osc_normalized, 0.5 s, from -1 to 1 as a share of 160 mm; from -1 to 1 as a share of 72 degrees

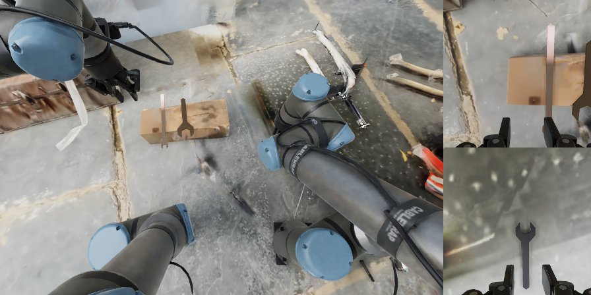R 385 -221 61, -1 0 -100, -100 -1 1, 31. L 407 274 279, -1 0 -100, 16 -99 0, 37. Camera 80 -14 747, 35 1 -94, 2 -100 0

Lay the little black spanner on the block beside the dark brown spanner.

[0.003, -0.004, -0.209, 0.000, 0.000, 0.000, 0.28, 0.000, 0.000, 0.000, 0.000, 0.000, 0.000, 0.16]
